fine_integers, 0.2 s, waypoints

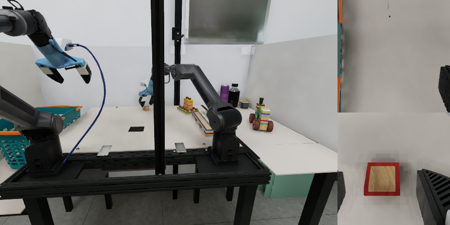R 544 -2 44, 36 32 -87, 66 -75 0, 59. L 219 272 237, 67 -7 -74, -10 -100 1, 95. Camera -494 -54 318, 95 -8 -31, -9 -100 0
54437,-196,4412,-26949,-10115,-6972,5899,21861,27211,23713,28904,-1360,11178,9494

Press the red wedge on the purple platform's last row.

54808,-315,3678,-26918,-10021,-7195,6058,21860,27211,23712,28948,-1385,11165,9554
